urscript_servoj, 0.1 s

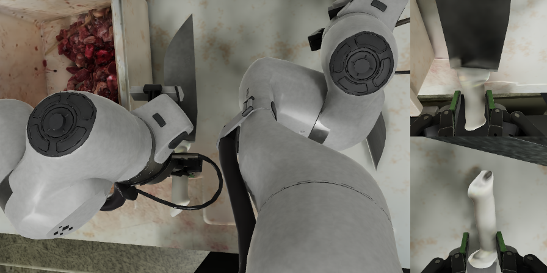R joints 45 57 -19 -107 59 175 -34, 610 -63 38, 32 -1 -95, 23 -97 9, 42. L joints -99 -49 103 -146 59 119 -44, 349 228 182, -28 0 -96, 0 -100 0, 41. Camera 453 -14 841, -6 28 -96, -2 -96 -28
servoj([0.7837, 1.0027, -0.3233, -1.8597, 1.0374, 3.0594, -0.6018]) # right
rq_move(138) # right
servoj([-1.7216, -0.8618, 1.8039, -2.5498, 1.0277, 2.0769, -0.7605]) # left
rq_move(140) # left

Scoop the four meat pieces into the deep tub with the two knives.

servoj([0.7511, 1.0409, -0.2938, -1.8182, 1.0415, 3.0573, -0.6212]) # right
rq_move(248) # right
servoj([-1.8512, -0.8892, 1.9738, -2.5359, 1.1769, 2.1896, -0.8332]) # left
rq_move(253) # left
